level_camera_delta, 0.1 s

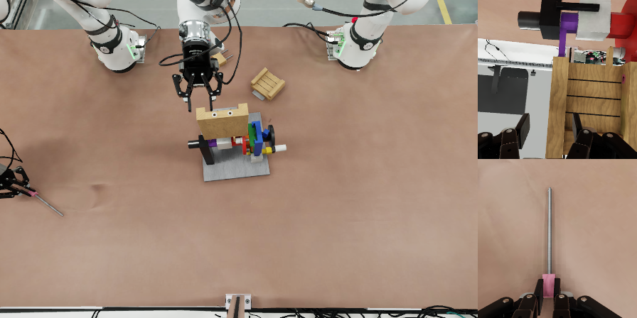R -799 912 210, 39 89 -25, -55 0 -84, 16. L -119 610 376, 7 33 -94, 99 7 10, 55. Camera 932, -2 94 34, 100 2 0

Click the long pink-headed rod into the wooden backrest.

R500500500500500500484 L508477517519498515534
